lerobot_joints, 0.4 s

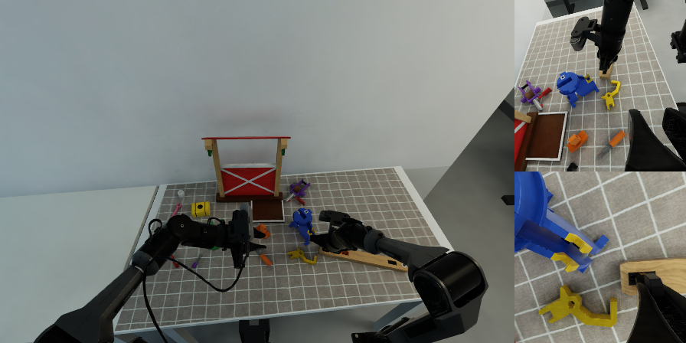R joints 25 90 -42 -17 32 55, 287 -218 57, 27 -6 -96, -27 -96 -2, 8. L joints -26 75 -58 -53 53 87, 228 17 240, 12 -79 -60, -98 -1 -18, 23. Camera -101 43 889, 67 -4 -75, -6 -100 0
{"right_j1.pos": 24.6, "right_j2.pos": 90.0, "right_j3.pos": -42.0, "right_j4.pos": -17.1, "right_j5.pos": 31.5, "right_j6.pos": 55.0, "right_grip.pos": 8, "left_j1.pos": -26.1, "left_j2.pos": 75.4, "left_j3.pos": -58.2, "left_j4.pos": -53.5, "left_j5.pos": 53.3, "left_j6.pos": 86.9, "left_grip.pos": 24}

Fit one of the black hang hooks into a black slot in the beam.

{"right_j1.pos": 19.6, "right_j2.pos": 89.3, "right_j3.pos": -41.3, "right_j4.pos": -6.4, "right_j5.pos": 28.8, "right_j6.pos": 22.3, "right_grip.pos": 0, "left_j1.pos": -26.1, "left_j2.pos": 75.4, "left_j3.pos": -58.2, "left_j4.pos": -53.5, "left_j5.pos": 53.3, "left_j6.pos": 86.9, "left_grip.pos": 23}
